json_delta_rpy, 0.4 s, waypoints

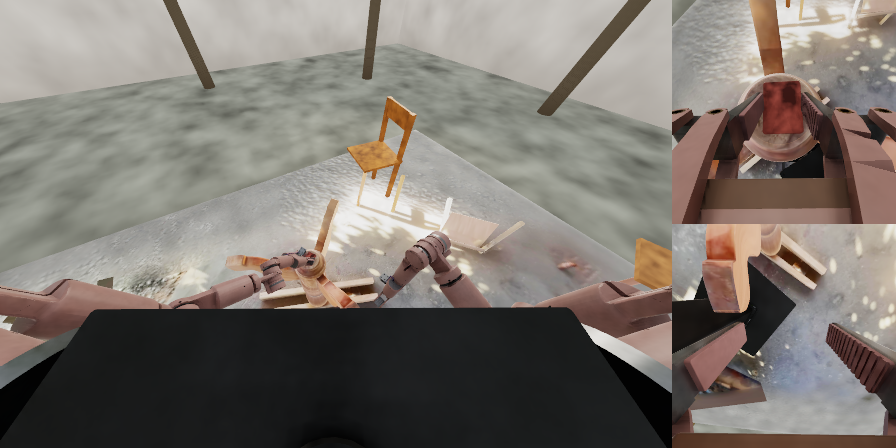R 260 -199 912, 0 0 -100, 62 -78 0, 81. L 492 133 779, 49 -29 -82, -51 -86 0, 43. Base. Camera 61 -1 1657, 59 -1 -81, 0 -100 0

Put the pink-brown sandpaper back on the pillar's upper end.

{"right": {"position": {"x": 0.0, "y": -0.1, "z": 0.0}}, "left": {"position": {"x": 0.7, "y": 0.9, "z": -2.7}, "grip": 0.45}, "base": {"forward": 0.0, "left": -0.2, "turn_left": 0.0}}
